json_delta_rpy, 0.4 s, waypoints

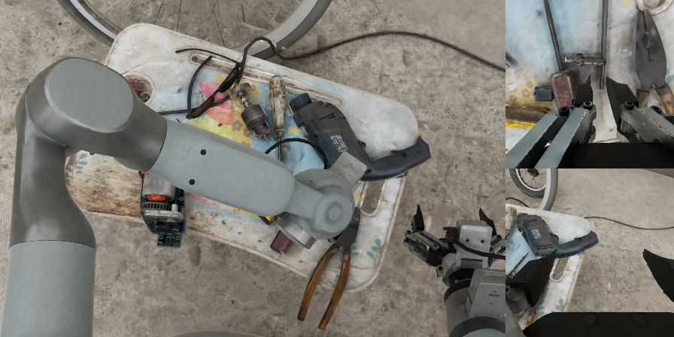R 421 -205 178, 81 14 -57, 17 -99 0, 92. L 388 -20 15, 13 -5 -99, -43 -90 -1, 16. Camera 115 31 1223, 27 7 -96, 24 -97 0

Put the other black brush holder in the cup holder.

{"left": {"position": {"x": 5.9, "y": 8.5, "z": 43.3}, "rotation": {"roll": -0.5, "pitch": -0.5, "yaw": -22.2}, "grip": 0.26}}
